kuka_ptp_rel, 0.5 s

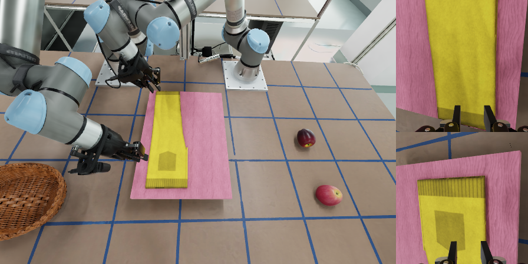R joints 87 -69 96 -116 -60 -2, 606 -136 165, -1 49 -87, -3 -87 -49, 29. L joints -142 -114 -84 -89 103 -56, 293 -123 171, -1 36 -93, 2 -93 -36, 29. Camera 812 22 706, -50 6 -87, 2 100 6

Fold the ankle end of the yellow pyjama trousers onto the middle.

R: PTP_REL {A1 5.38, A2 -11.88, A3 12.24, A4 -2.72, A5 -7.74, A6 28.48}
R: GRIP(36.2)
L: PTP_REL {A1 8.80, A2 13.69, A3 -15.71, A4 7.54, A5 -1.99, A6 9.48}
L: GRIP(28.3)
